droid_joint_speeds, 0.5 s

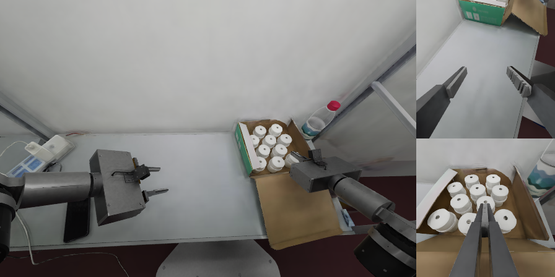R joints -94 88 -142 92 -47 -51 -118, 488 -241 118, 80 13 -58, 15 -99 -2, 0. L joints -98 -73 138 -110 -27 62 15, 402 190 153, 28 -61 -74, -91 -42 0, 59. Camera 260 78 584, 54 -5 -84, -4 -100 4

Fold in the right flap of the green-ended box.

[-0.01, -0.11, 0.29, 0.07, 0.17, -0.04, -0.03, 1.00, 0.00, 0.00, 0.00, 0.00, 0.00, 0.00, 0.00, 0.24]
